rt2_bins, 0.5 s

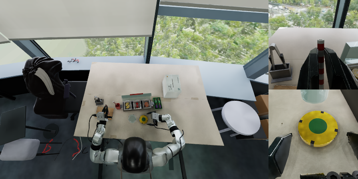R 267 -101 37, 1 85 -52, 100 -3 -2, 81. L 315 228 195, 100 -5 -5, -5 -100 6, 9. Camera 62 0 1050, 43 2 -90, 3 -100 -1

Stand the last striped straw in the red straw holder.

0 128 128 128 128 128 128 1 157 95 136 127 80 130 255
